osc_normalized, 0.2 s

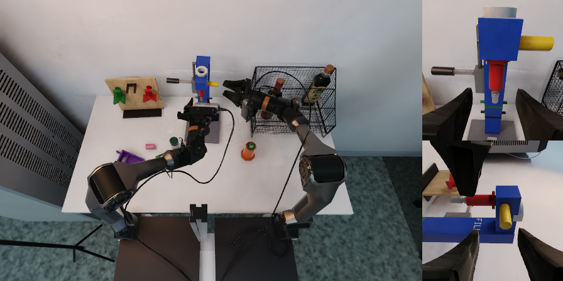R 417 -68 337, 43 90 -4, -1 4 100, 46. L 394 27 293, 99 -6 -16, -6 -100 0, 49. Camera -110 0 965, 46 -2 -89, 0 -100 2

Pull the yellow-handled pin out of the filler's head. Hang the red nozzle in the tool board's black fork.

[0.002, 0.000, -0.003, -0.001, 0.004, -0.002, 0.08, 0.000, 0.000, 0.000, 0.000, 0.000, 0.000, 0.00]
